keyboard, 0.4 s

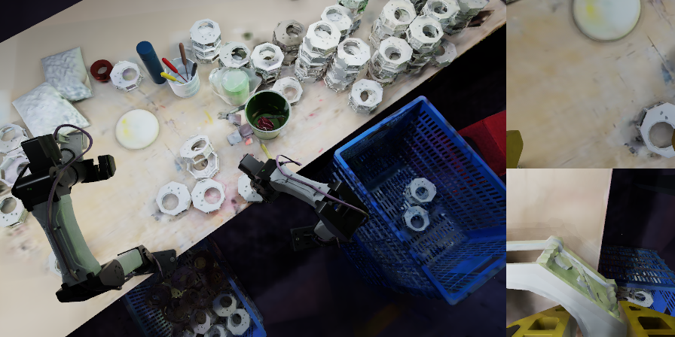R 42 1093 233, -1 100 -2, 68 -1 -73, 25. L -463 831 254, -8 89 46, 99 1 15, 94. Camera 1133, 0 96 28, 100 0 0

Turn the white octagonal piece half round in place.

R> d1 z22
